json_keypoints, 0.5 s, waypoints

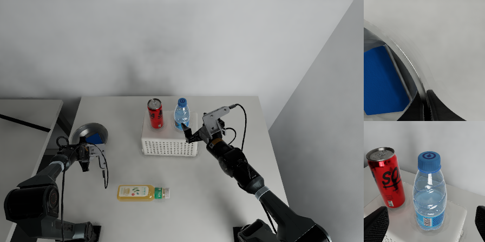R 346 -101 296, 81 46 -36, 49 -87 -1, 93. L 322 356 62, 40 7 -91, -90 -17 -40, 6. Camera -99 -42 959, 56 -1 -83, 0 -100 2
{"right": {"points": [248.5, -155.9, 339.5, 318.1, -51.6, 296.3, 373.4, -150.1, 295.2]}, "left": {"points": [274.6, 347.2, 172.1, 310.8, 353.3, 57.2, 333.9, 357.8, 67.6]}}

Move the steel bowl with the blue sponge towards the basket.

{"right": {"points": [253.9, -152.8, 327.4, 321.0, -48.9, 279.0, 376.8, -148.0, 277.4]}, "left": {"points": [276.8, 345.7, 169.9, 316.4, 352.4, 56.4, 334.3, 355.7, 64.6]}}
